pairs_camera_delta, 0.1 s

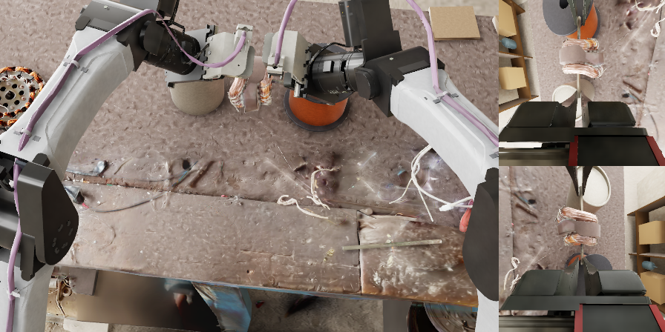R 71 -135 864, -71 -5 70, 13 -99 6, 10. L -63 -152 863, 63 11 77, -11 99 -6, 6. Camera 845, 0 -43 -90

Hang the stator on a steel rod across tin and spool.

R: position x=-1 y=-27 z=-3 rotation rx=+6.0 ry=-2.6 rz=+0.1 grip=-10 | L: position x=+2 y=-31 z=-6 rotation rx=+6.1 ry=+1.5 rz=+0.5 grip=-6
